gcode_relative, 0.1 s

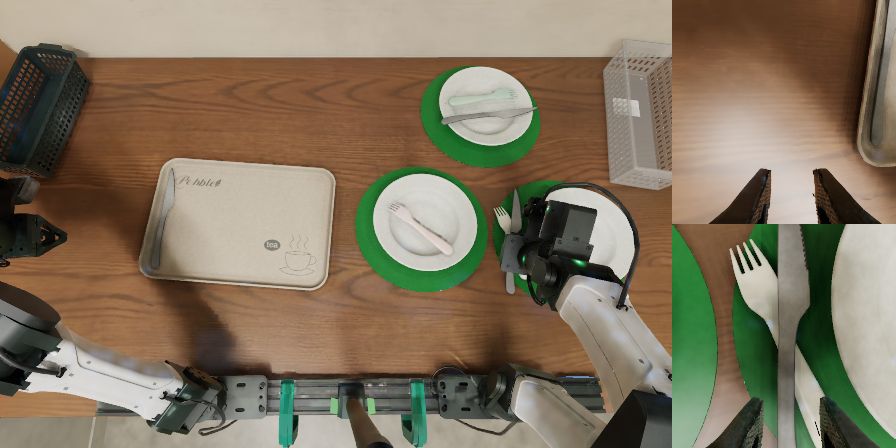R 263 -326 61, 42 -19 -89, -20 -97 11, 28. L 267 526 122, 27 -24 -93, 0 -97 25, 23. Camera 63 34 785, 33 -1 -95, 0 -100 1

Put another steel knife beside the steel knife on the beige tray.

T1 G91 G1 X0.6 Y-0.7 Z-2.2 A0.0 B0.0 C0.0 S29.0
T2 G91 G1 X0.0 Y0.0 Z0.0 A0.0 B0.0 C0.0 S22.4
